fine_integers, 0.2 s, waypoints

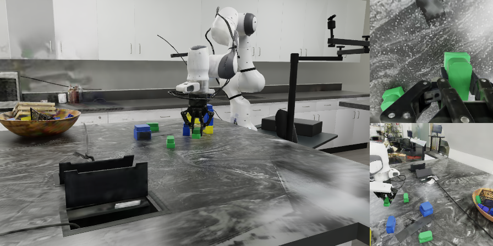R 553 141 42, 0 0 -100, -49 87 0, 31. Camera 1552 961 325, -73 -65 -18, -67 75 1
55292,14130,4216,-7960,30381,-29,3097

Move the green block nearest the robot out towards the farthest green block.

56500,14844,3448,-8506,30229,-30,32
